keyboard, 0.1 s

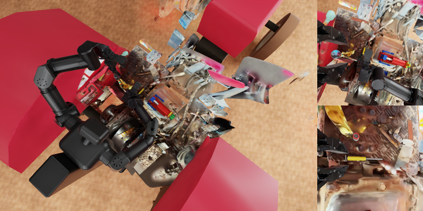R -192 1504 345, 19 94 28, 77 3 -63, 34. L -256 1097 411, 21 97 -13, -42 -3 -91, 52. Camera 1586, 0 99 15, 100 0 0

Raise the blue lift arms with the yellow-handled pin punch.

R> f2 w1
